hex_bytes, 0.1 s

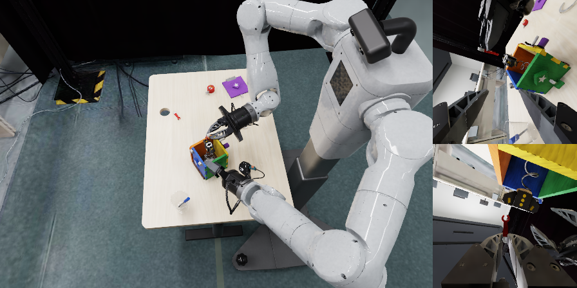R -24 838 530, -85 3 -53, 51 31 -80, 11. L -23 893 427, -67 34 66, 47 88 2, 59. Camera 1071, 0 86 50, 100 0 0

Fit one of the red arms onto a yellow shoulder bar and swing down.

81581F8047FF7FC7D4FFF8008008008008008003C7
